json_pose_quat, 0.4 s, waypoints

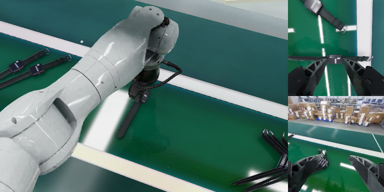R 466 -296 153, 80 22 -56, 26 -96 -1, 79. L 551 193 29, 1 9 -100, 100 -7 0, 41. Camera 96 15 784, 50 19 -85, 36 -93 0
{"right": {"position": [0.466, -0.296, 0.153], "rotation": [0.065, -0.876, -0.116, -0.463], "gripper": 0.079}, "left": {"position": [0.551, 0.193, 0.029], "rotation": [0.030, -0.731, -0.681, -0.034], "gripper": 0.041}}

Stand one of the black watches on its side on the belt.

{"left": {"position": [0.531, 0.179, 0.033], "rotation": [0.103, -0.784, -0.596, -0.141], "gripper": 0.000}}
